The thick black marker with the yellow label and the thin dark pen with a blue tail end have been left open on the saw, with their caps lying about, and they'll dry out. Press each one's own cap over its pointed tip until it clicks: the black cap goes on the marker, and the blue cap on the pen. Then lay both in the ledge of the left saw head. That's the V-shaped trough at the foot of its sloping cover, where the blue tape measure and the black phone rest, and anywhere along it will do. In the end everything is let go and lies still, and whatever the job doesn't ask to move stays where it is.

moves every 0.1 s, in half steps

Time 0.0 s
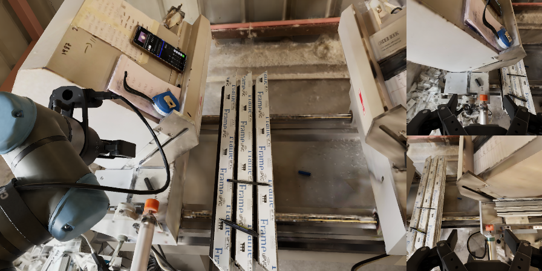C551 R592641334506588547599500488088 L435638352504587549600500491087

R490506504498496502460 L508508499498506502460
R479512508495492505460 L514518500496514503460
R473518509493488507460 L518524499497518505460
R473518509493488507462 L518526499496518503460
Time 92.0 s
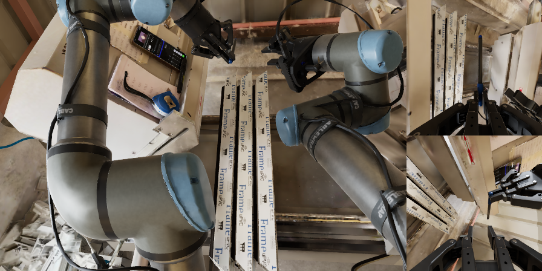C551 R526639423444549567463413532032 L502642426553585499585447498011

R517496491 L472500517510502523490
R517496491 L473500519508502521490
R517496491 L473500519508502521490
R515496493 L473500519508502521490
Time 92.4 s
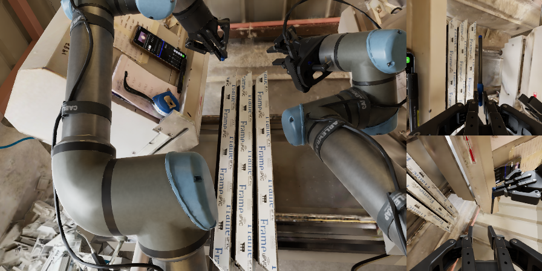C551 R529638421444549567463413532032 L497642429540592503591460495011

R513498494 L473498519510504521490
R513498494 L473498521510504521490
R513498492 L473498521510504521490
R513498494 L473500521508502521490
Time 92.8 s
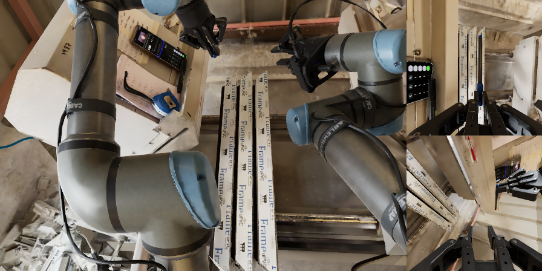C551 R532638421444549567463413532032 L491641433528596508596473491011

R511496494 L475500520508502521490
R511496494 L475498520508502521490
R509496492 L475498520510502521490
R509498494 L473498521509502519490
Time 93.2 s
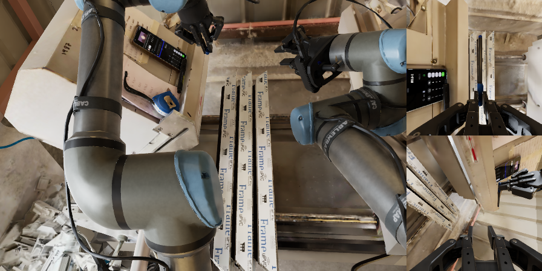C551 R533638420444549567463413532032 L487641436516598512598485489011

R507498495 L473498521507502519490
R507498495 L473496519507502519490
R507498495 L475498520507502519490
R507498495 L475500520507502517490
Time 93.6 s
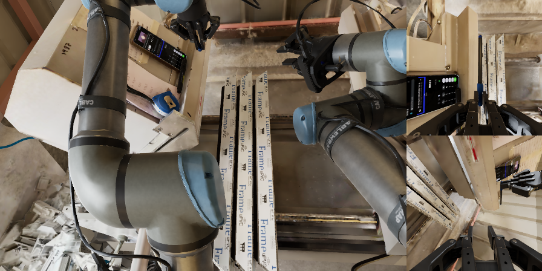C551 R535638420444549567463413532032 L481640440503598517599499488011

R507498495 L477498522507502517490
R505498495 L475498522507502519490
R506500497 L475498522507502519490
R504500497 L475502522507502517490
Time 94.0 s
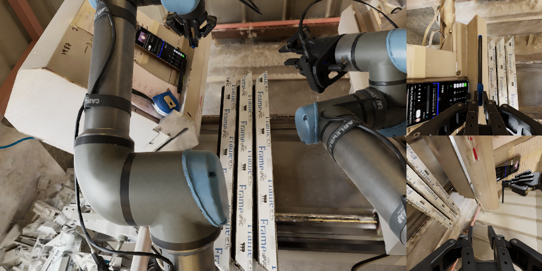C551 R536637419444548567463413532032 L477639444492597522599511487011

R503500495 L478506524507502515490
R503498495 L480508524507502515490
R503498495 L480510524505502515490
R504498497 L482514523504502513490
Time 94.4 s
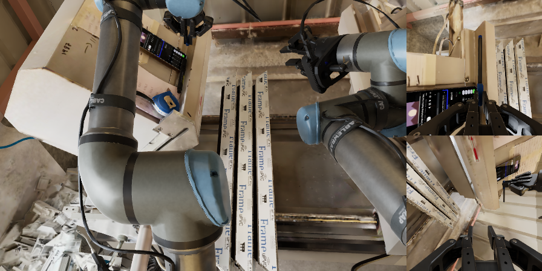C551 R537638419444549567463413532032 L472640449483595526597521487011

R502498498 L484516523504502512490
L485516521504502510490
R502498498 L487516518503502508490
L488514516501502506490
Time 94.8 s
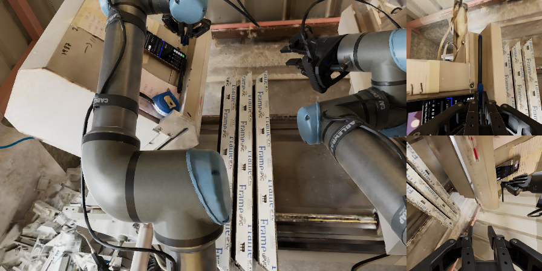C551 R537637419444548567463413532032 L470643452478593528595527486011

L492514513
L494514511501500504490
L494514511
L493514509
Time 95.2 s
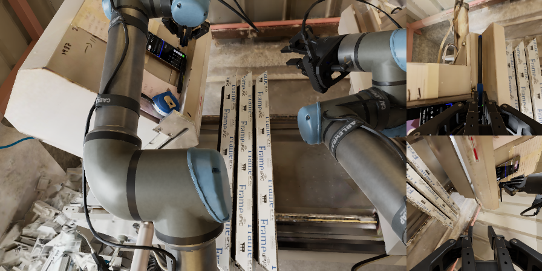C551 R537637419444548567463413532032 L468645454476593529595529486011

L495510509500500502490
L495512509
L493512509501500504490
L495512509
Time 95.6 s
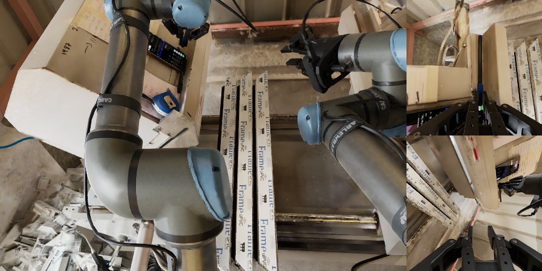C551 R537637419444548567463413532032 L468646456475592529595529486011

L495510507
L499510504
L499508504
L499510504
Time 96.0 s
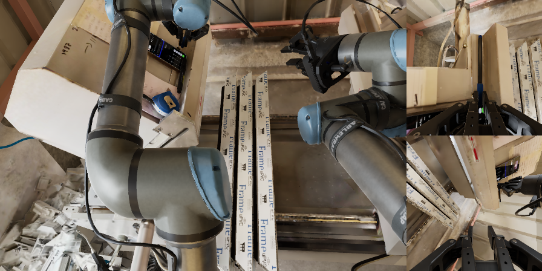C551 R537637419444548567463413532032 L467647457475592530594530486011

L497510505
L497506505
L497508505
L497508505
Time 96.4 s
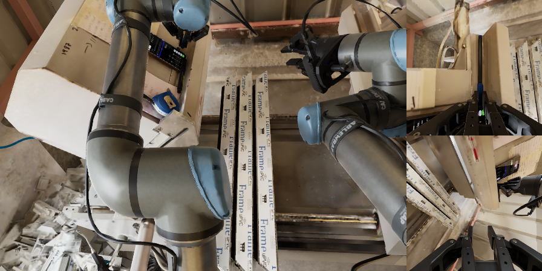C551 R537637419444548567463413532032 L467649457475592530594530486011

L497506505
L497506505500500502490
L499508504
L498506502
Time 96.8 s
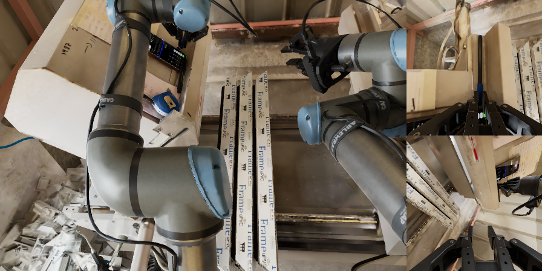C551 R537637419444548567463413532032 L467649458474592530594531487011

L500508502
L500508502
L499506504
L500506502500502500514
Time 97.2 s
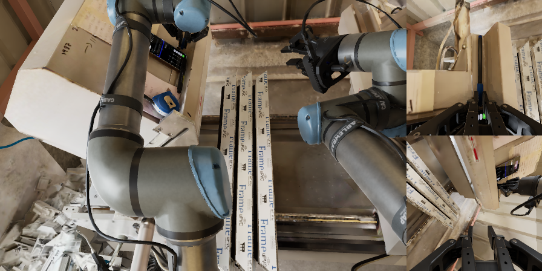C551 R537637419444548567463413532032 L467650459474592530594531486011

L500504502500502500507
L500502500500500500507
hold
hold
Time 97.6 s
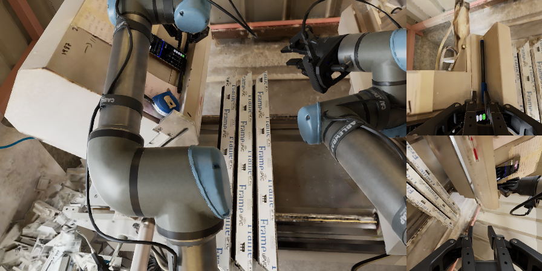C551 R537637419444548567463413532032 L467650459474592530594531486018

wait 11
L501490494
L504480487
L505470483
L507464483
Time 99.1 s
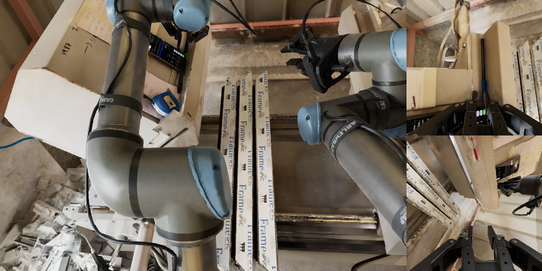C551 R537637419444548567463413532032 L467648457474592529594531486018

L509462482
L509464482
L510462484
L510464484
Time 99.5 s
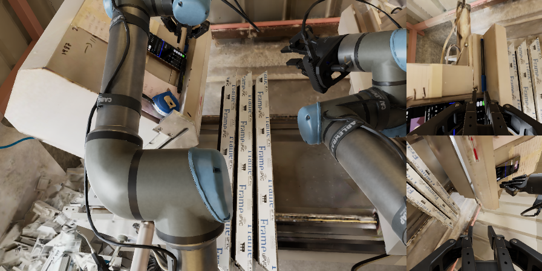C551 R537637419444548567463413532032 L468643454474592529594531486018

L509462482
L509464482
L509462482
L509464482
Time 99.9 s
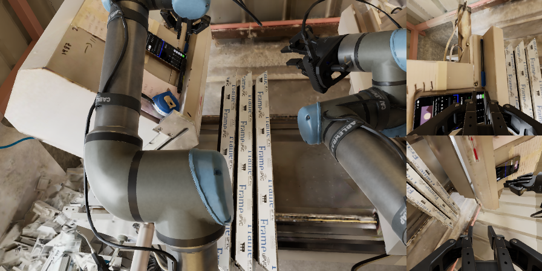C551 R537637419444548567463413532032 L469638451474592529594531486018

L508472487
L505482493
L504490497
L504492497
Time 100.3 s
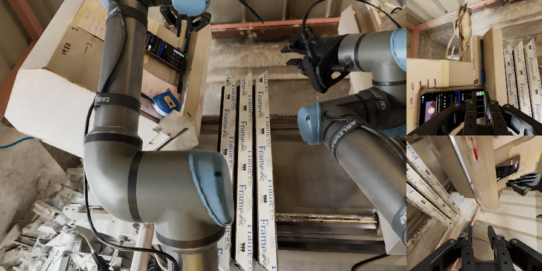C551 R537637419444548567463413532032 L469636450474592529594531486018

L504494497
L504494497
L502496500
hold
hold
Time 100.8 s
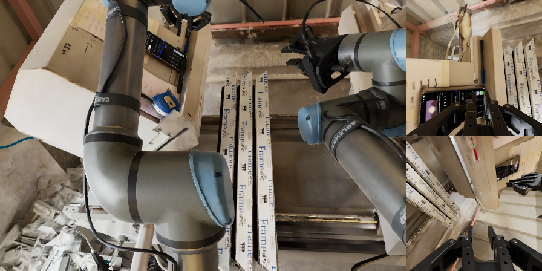C551 R537637419444548567463413532032 L470635450474592530594531486018

hold
hold
hold
hold
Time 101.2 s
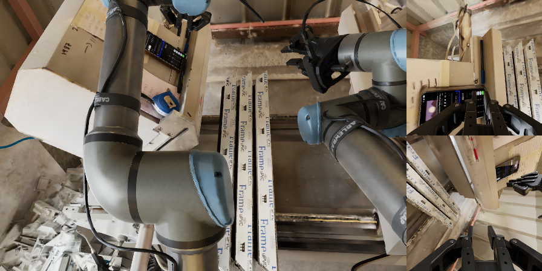C551 R537637419444548567463413532032 L470635450474592530594531486018

hold
hold
hold
hold
